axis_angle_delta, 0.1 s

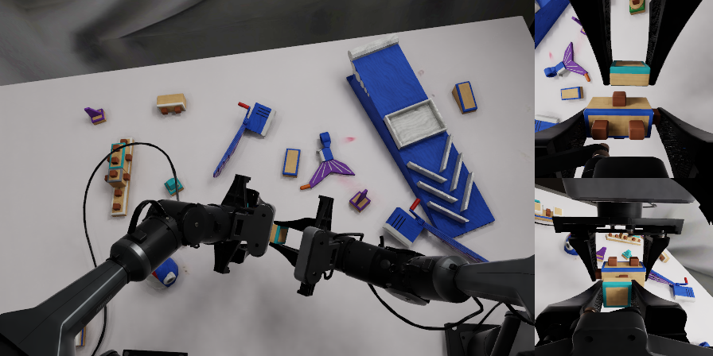R 212 32 139, 45 82 -36, 88 -33 35, 31. L 240 77 121, 21 -41 -89, -87 33 -36, 74. Camera -4 -1 843, 42 6 -91, -8 -99 -10

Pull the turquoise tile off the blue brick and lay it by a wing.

right position: 0.8 -0.9 0.3; rotation: -0.19 -0.07 -0.98 1.8; gripper: 0.0
left position: -0.4 1.5 -1.6; rotation: 0.71 0.50 0.50 7.1; gripper: 3.4
